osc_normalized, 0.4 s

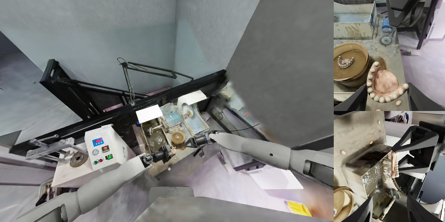R 413 -84 213, -13 86 -50, -20 47 86, 39. L 382 12 172, 39 -81 -45, -90 -43 -1, 47. Base. Camera 159 59 935, 63 -1 -78, 0 -100 1

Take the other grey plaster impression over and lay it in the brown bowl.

[-0.048, 0.105, -0.008, 0.039, -0.021, 0.047, 0.11, 0.008, -0.053, 0.024, -0.032, -0.013, 0.013, 0.93, 0.000, 0.000, 0.000]
